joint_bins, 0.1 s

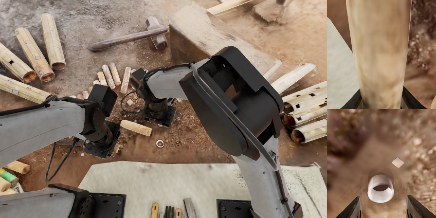R joints 43 133 85 -44 -1 60, 288 44 26, -4 -3 -100, -28 -96 4, 45. L joints -10 84 31 -39 0 -85, 176 198 80, -4 1 -100, 97 -26 -4, 30. Camera 43 13 646, 44 3 -90, 5 -100 -2

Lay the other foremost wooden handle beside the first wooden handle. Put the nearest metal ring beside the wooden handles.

126 119 121 127 128 125 119 116 133 132 129 128 117 1
